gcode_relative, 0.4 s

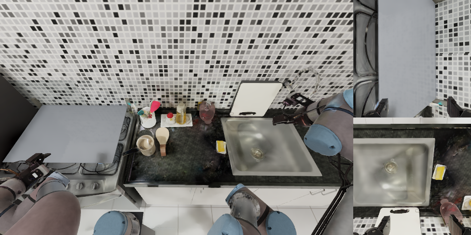R 373 -397 451, 45 0 -89, 0 100 1, 87. L 257 688 273, 82 0 -57, 57 0 82, 88. Camera -49 71 1006, 63 1 -78, 1 -100 0

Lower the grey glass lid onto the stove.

M2
